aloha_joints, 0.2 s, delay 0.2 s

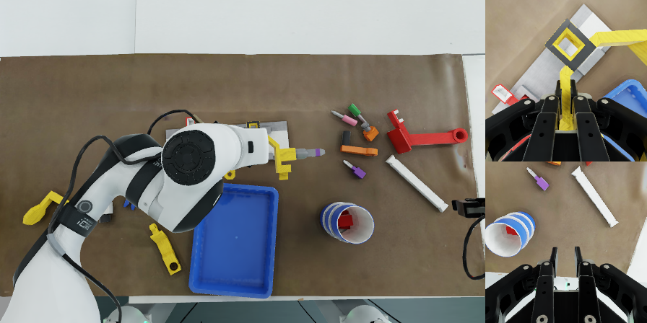R joints -10 -24 2 -121 1 98 -11, 431 -455 308, 0 0 -100, 8 -100 0, 25. L joints -28 14 -12 -98 4 129 7, 585 12 204, 24 -17 -96, -69 -72 -4, 11. Camera 459 2 858, 12 0 -99, -1 -100 0
[-0.494, 0.247, -0.206, -1.705, 0.071, 2.259, 0.116, 0.13, -0.177, -0.411, 0.041, -2.112, 0.010, 1.707, -0.187, 0.29]

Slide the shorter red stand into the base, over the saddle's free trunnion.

[-0.486, 0.211, -0.194, -1.756, 0.057, 2.277, 0.140, 0.00, -0.177, -0.411, 0.041, -2.112, 0.010, 1.707, -0.187, 0.29]
